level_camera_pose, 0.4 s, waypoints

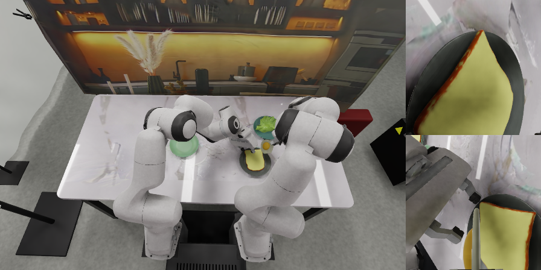R 355 1038 592, -76 62 -18, 61 78 14, 4. L 227 1120 594, 48 71 -51, 50 -70 -51, 78. Camera 1183, -2 85 53, 100 2 0
R589760398424562482561578514004 L557780399548571449550430449078

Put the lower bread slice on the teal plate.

R587760394424562483560578514001 L554775400548571449550430449030
